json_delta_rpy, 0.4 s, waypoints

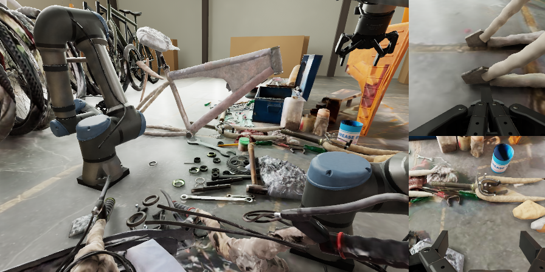R 377 -453 436, 48 -2 -88, -1 -100 2, 87. L 397 690 47, 78 6 -62, 8 -100 0, 0. Camera -500 -259 477, 85 36 -38, 38 -92 0

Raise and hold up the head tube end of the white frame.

{"left": {"position": {"x": 10.6, "y": 11.9, "z": -9.7}}}
